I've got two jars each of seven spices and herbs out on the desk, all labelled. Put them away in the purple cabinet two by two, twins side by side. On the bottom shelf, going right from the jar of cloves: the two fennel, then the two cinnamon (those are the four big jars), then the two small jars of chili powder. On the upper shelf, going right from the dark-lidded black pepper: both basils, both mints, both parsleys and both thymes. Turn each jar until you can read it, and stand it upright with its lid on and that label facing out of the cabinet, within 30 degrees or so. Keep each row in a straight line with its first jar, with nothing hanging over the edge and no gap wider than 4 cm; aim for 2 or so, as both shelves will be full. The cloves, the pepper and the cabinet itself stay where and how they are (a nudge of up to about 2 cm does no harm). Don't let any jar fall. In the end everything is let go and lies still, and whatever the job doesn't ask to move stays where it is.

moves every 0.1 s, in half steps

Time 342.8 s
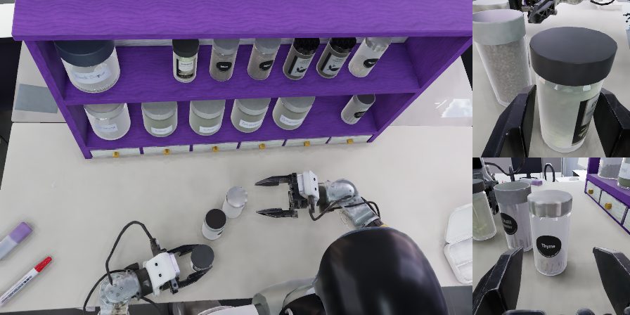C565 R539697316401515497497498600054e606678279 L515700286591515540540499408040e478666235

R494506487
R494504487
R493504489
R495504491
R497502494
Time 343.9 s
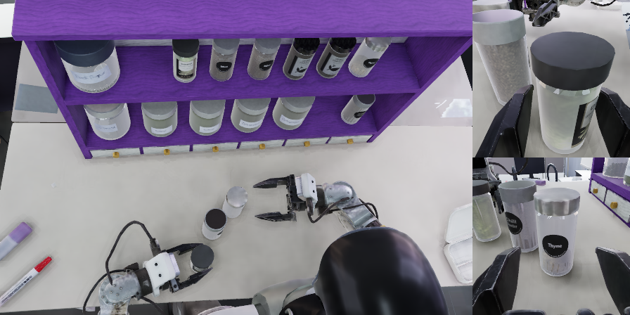C565 R538697314401515495495499600061e606679279 L515700286591515540540500408055e479666235

R492502499500500500505 L502500500500498500536
R492502499 L500500498500498500516
R492504501 L500500498500490500500
R490504503 L500500500500480500500
R478508501 L502500502500474500500
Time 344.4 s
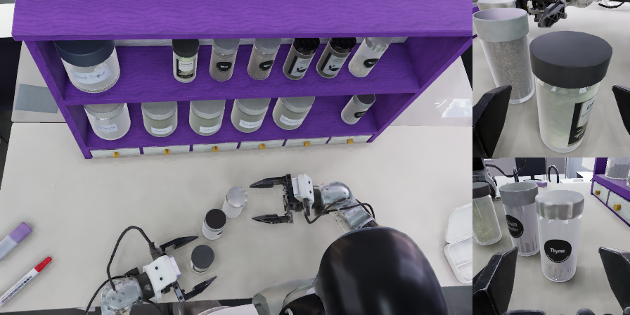C565 R536697314401514495494499600064e604679279 L515700286587515547548499412081e479665233

R470512500 L501498504502472500500
R464514499 L501498506502468500500
R468514498 L499496506502468498500
R474512499 L501496504502472498500
R478510499 L500498504502476500500
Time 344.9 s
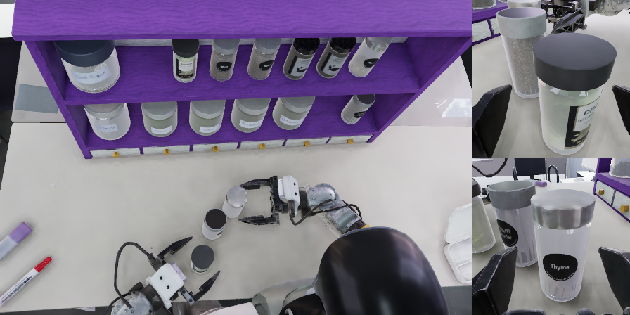C565 R529699313401514495495500600064e600680280 L515700287574514566567499425081e481664227

R482508500 L502498502502480500500
R482508500 L502500502500482500500
R484508500 L502500500500484500500
R484508500 L502502498498484500500
R488506500 L502502498500490500500
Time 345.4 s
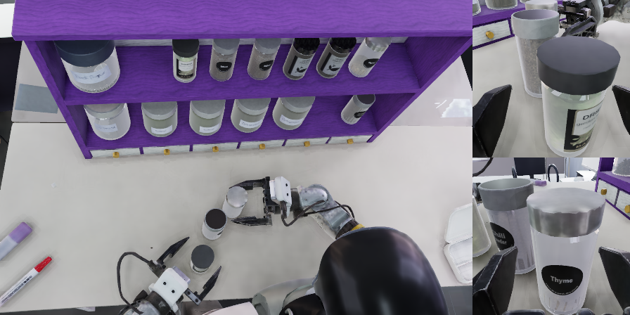C565 R526701313401514495495500600064e597681281 L514699288564514576576500435081e484663223

R494504501 L502502500500478500500
L500500500498466498500
L502500498498458498500
L500500502500456500500
L502500502500456500500
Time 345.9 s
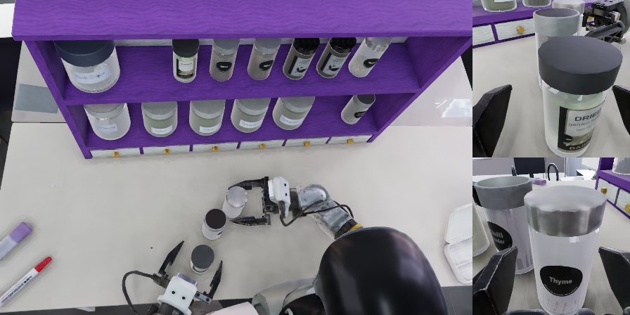C565 R525701313401514495495500600064e597681281 L513699289543513589590499457081e489664217

L502500500500456500500
L502500498498458500500
L504500499498458500500
L506500499498474500500
L510502497498490500500
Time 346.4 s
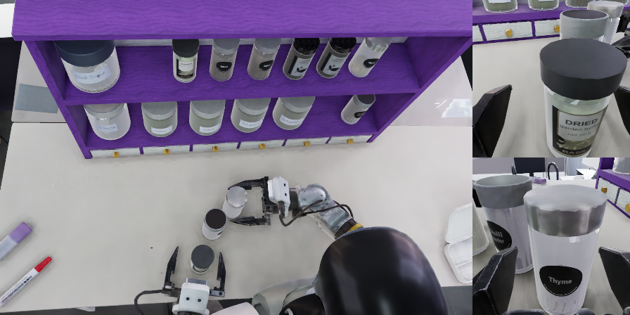C565 R525701313401515495495499600064e597681281 L511699290511513598599500489081e501666211

L511502495
L511502495
L511502495
L511502495
L509500495
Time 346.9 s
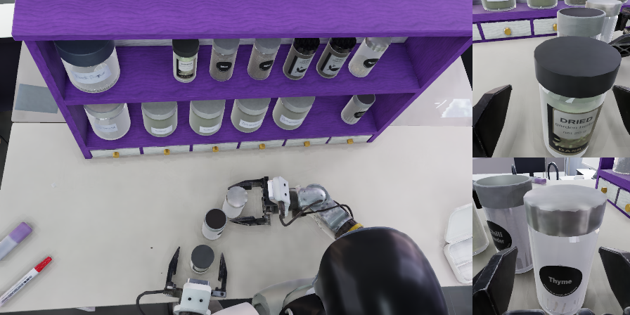C565 R525701313401515495495499600064e597681281 L512699289512514598599500488081e501665210

L506500497
hold
hold
hold
hold
R500498500500500500460 L500500500500500500460
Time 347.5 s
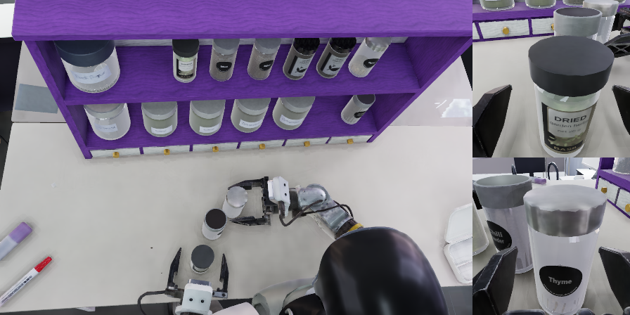C565 R525701313401515495495499600057e597681281 L513699289512514598599499488074e501665210

R500498500500500500460 L500498500500500500460
R500498500500500500460 L498498500500500500460
R500496500498498500460 L498498500500500500460
R500490502500500500460 L496492498502502500462
R501484504500500500460 L495484495502506500461
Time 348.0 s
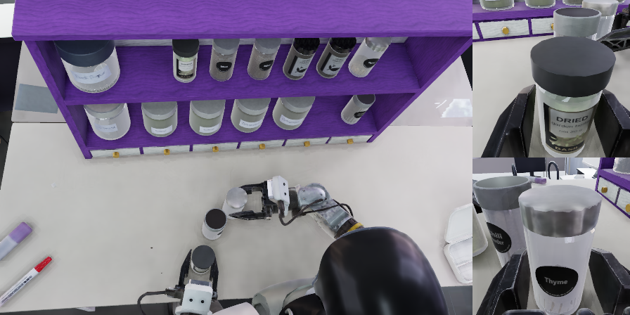C565 R525700313401516494494499600042e597681282 L513699289512515598599499487040e500664210

R501478506500502502490 L491478495502514500461
R503478508500504502490 L488474499502518500490
R503472510500508502490 L480466516504516499490
R504468513500510502490 L472458533504510499490
R506464515500514502490 L461452552504500499490
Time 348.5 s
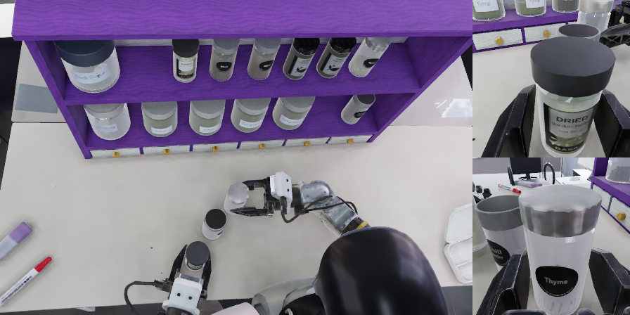C565 R525696314401516498498499600042e600680281 L510694291524515596597500476040e492660212

R508462517500516502490 L458452561502494498490
R506464517500514502490 L461456558502492498490
R517452526500524502490 L458454563502484500490
R530440536500534502490 L453448569504474500490
R543432542500540502490 L457446569504468500490
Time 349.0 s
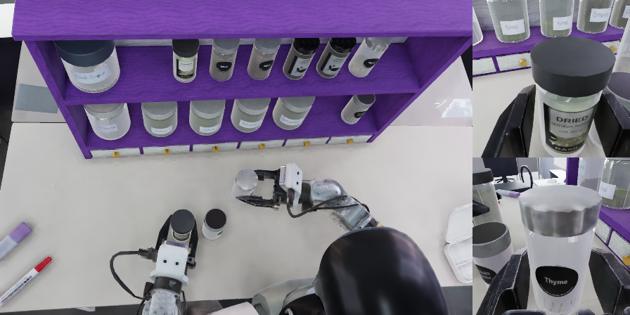C565 R529687320403516516516499599042e606678280 L502685304514515598599499486040e485660218

R549434544500542502490 L462452560502466500490
R540450533501532504490 L472464543502474500490
R546454534502532502490 L475468537502474500490
R556450539502534502490 L475468537504470502490
R552456535502532500490 L480470532504474502490
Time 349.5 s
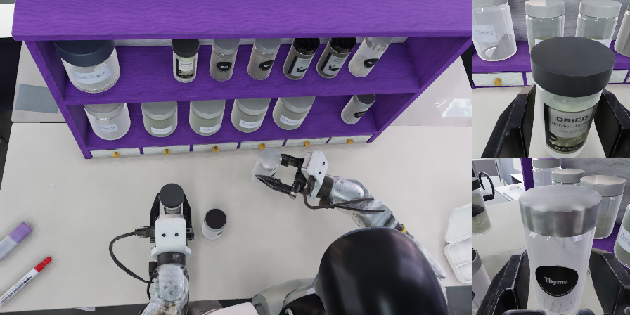C565 R539677327410516540540499592042e612675277 L496679313492515598600498509040e483664225

R553454531502532502490e516494484 L480470528502474502490
R558452534502536502490e516494484 L478470530500470500490
R557456531502532502490 L482468528502474500490
R559456530502532500490 L481468526502474500490
R565454530502536500490 L474464527502470500490
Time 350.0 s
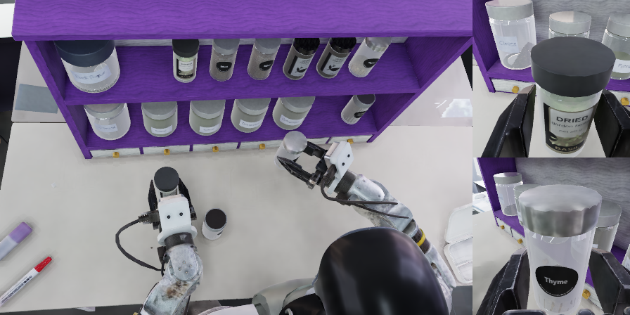C565 R549668333421515559560500580042e616673275 L492674319472516595596498528040e482670235

R561458528502532500490 L479462526504474500490
R569452527502536500490 L472456527500470500490e487504575
R583446533500542500490 L462440529500464502490e484494593
R595438532500548500490 L456416531500470502490
R599434533500550500490 L449412524498474500490
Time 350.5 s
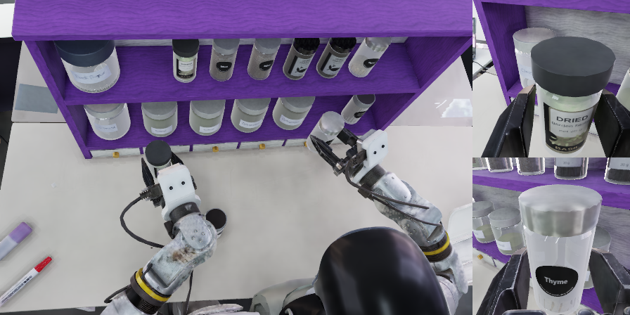C565 R564658339442515580581500559042e620669275 L487662326454516587588499547040e479669252

R603428531502550500490 L447396520500488500490
R605426531502548500490 L453388518502500498490
R609418534502548502490 L456382515502512498490
R610412536500548504490 L464378516504522497490
R598414535498542504490 L473390523507530495490
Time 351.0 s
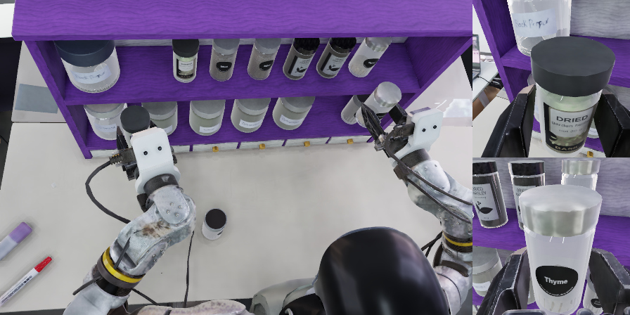C565 R584640346471514595595498530042e624660279 L480641330461518590592502540040e472654258

R588420535498534504490 L480398530509534495490
R560454524498522504490 L483430520509522495490
R536484515496512503490 L485454508508508497490
R519500506498506502490 L490468499508500497490
R516496504 L488468497510496497490
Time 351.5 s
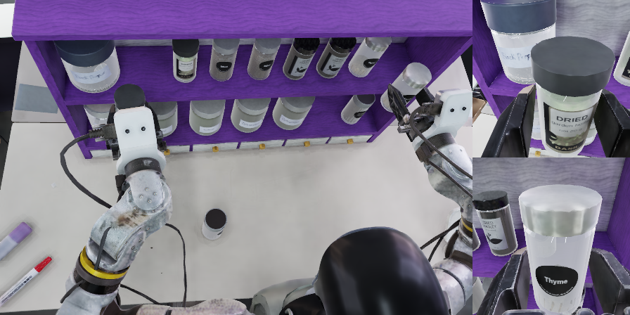C565 R591633349479515597598499521042e625652282 L479635334474519595597501526040e471648258

R516494504500506500490 L488466497510496497490
R516494504500506500490 L488466499510496497490
R514494504 L492474499508498499490
R508496501 L496484500
R504496500 L496490498
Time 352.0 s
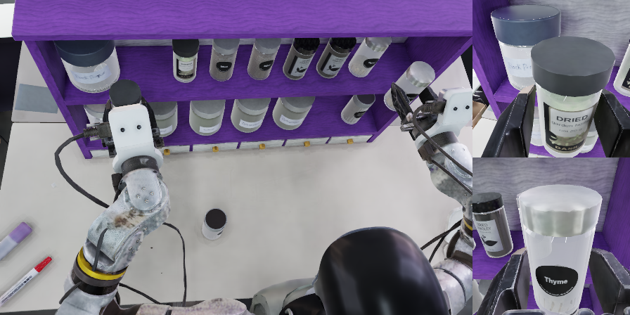C565 R592632350481515597598500519042e625652282 L478631334473516595596499527040e471647258

L498494500
hold
hold
hold
hold
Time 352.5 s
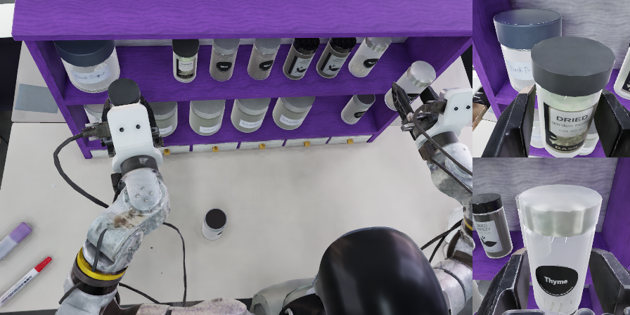C565 R593632350481515597598499519042e625651282 L478631333473515595596499528040e471647258

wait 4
R511492511500504500490 L502498512500510500490
R521484523500508500490 L507496525500520500490
R527492542500512500490 L508498535500528502490
R529510558498514500490 L509504539498528502490
R521522571500512500490 L513510554498528502490
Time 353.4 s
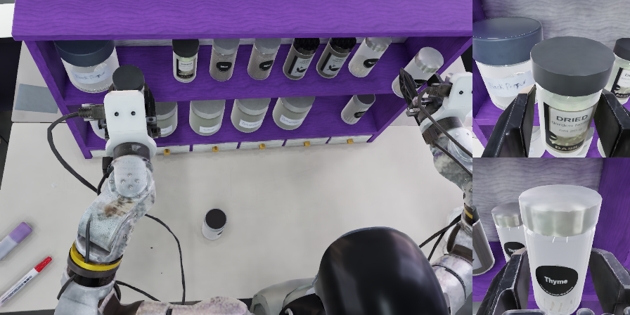C565 R597631357488515598599499512042e624649285 L480629340489514598599499511040e471646260

R514532578500508500490 L518516569498528502490e510504546
R508528565 L516520563498524502490e512506546
R506520551 L507528557496510501490
R499512536 L504526551
R497506528 L504520547498498500490
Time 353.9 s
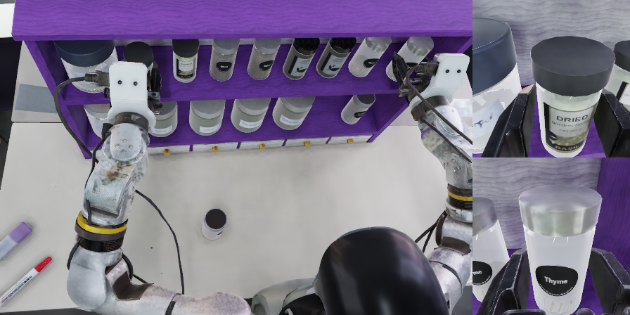C565 R599637369491517598600500509042e620650290 L482633353500515599600499500040e474647269

R495504522502498500490 L503516539500496502490
R494500517 L504512531
R494498513 L505504523502498500490
R493498509 L506502517
R493498509 L508504513
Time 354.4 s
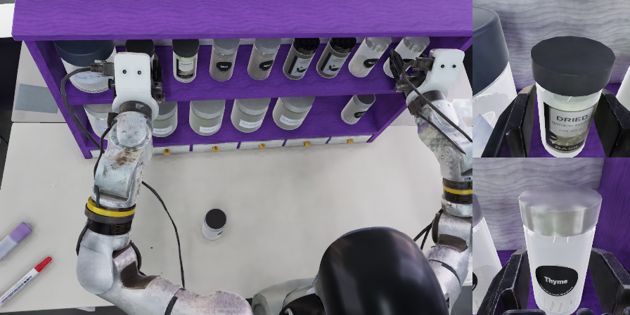C565 R599639373491517598600500509042e619650291 L481637358497516599600499504040e476648274

R491498507504496500490 L508504513
R493500507504496500490 L510504513502500500490
R493498507506496501490 L510504513
R493498507 L511500509
R492498503 L509500505
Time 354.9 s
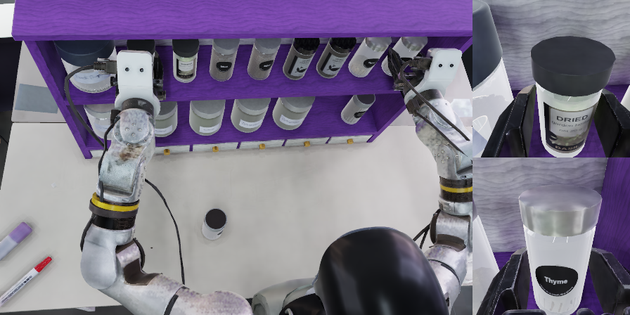C565 R599640374490516598600500510042e618651291 L482638361495516599600500505040e477649275

R492498501 L510500503
R492498499 L512500501
R492498499 L512500501
R492498499 L510500501
R492498499 L510500501
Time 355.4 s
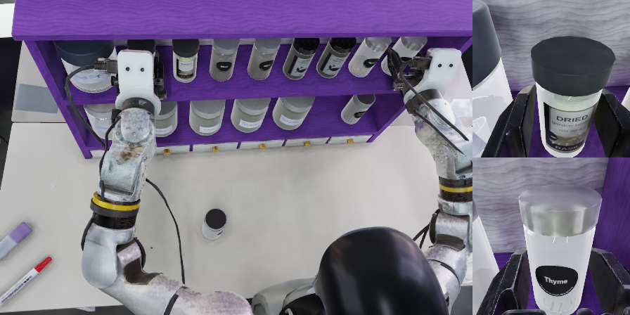C565 R599640374490515598599500510042e618651292 L482638361495515599600499505040e477649275

R494498499 L506500501
L506500499
L504500500
hold
hold
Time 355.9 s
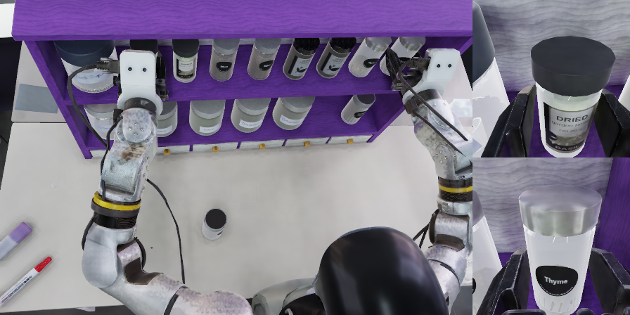C565 R598640374489515598599500511042e618651292 L483638361496516599600500504040e477649276

hold
R500500500500500500514 L498500500500500498515
R500500498500500500512 L498500498500500498515
R500500498500500500510 L498498498500500500512
L496498498
R503500494 L497498496
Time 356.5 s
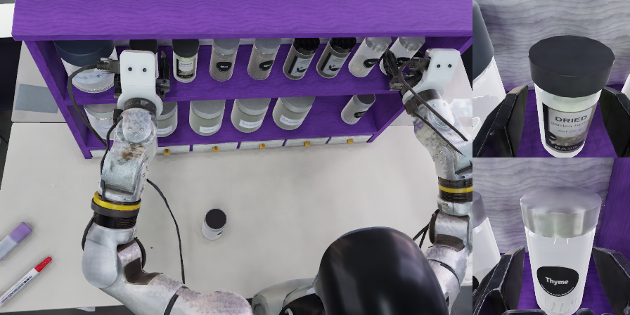C565 R598639374489515598599500511052e618651291 L483638361497516599600500504053e477649275

R503500490 L497498494
R502500486 L497496492
R504498484 L499496490
R504498480 L498498488
R504496480 L498498488
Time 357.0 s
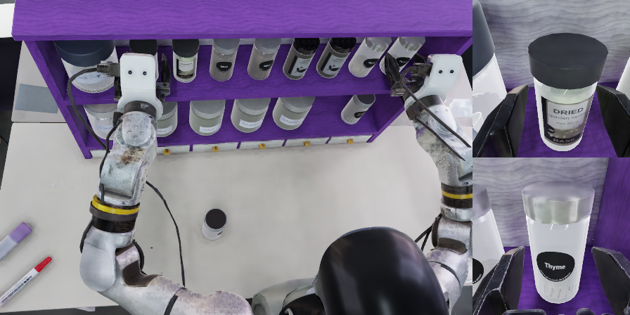C565 R598640371489515598599499511052e620652289 L483638359497516599600499503053e476649274

R503494476 L498498488
R501494476 L498498488
R502496472502498500500 L498498488
R500494470 L498496488
R501494462504496500500 L498496486
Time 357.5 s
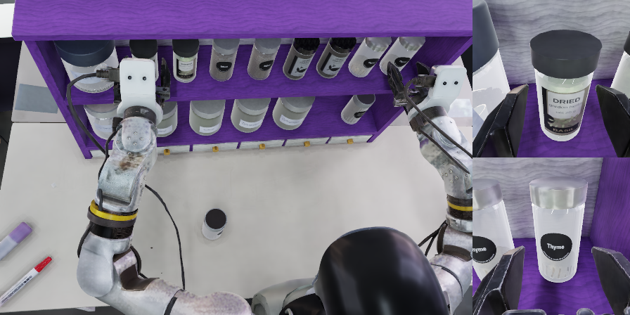C565 R598639365488514598599499512052e623654285 L483638357497515599600499503053e475650272

R498490455504494500500 L498498486
R489492442506490501500 L498498486
R478494433508486501500 L498498486
R459506438512480501500 L498496486500496500500
R446514449512476503500 L498496486
